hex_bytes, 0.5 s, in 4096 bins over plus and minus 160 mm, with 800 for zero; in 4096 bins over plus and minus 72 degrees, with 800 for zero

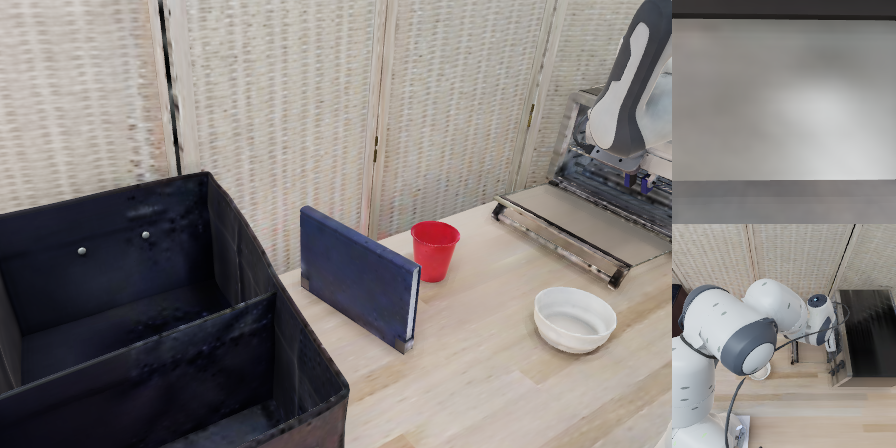R 565 457 957, 31 93 20, 54 0 -84, 20. Camera 560, 1 50 86, 100 -3 0

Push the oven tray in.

6477F770B7FC80E7C5C13
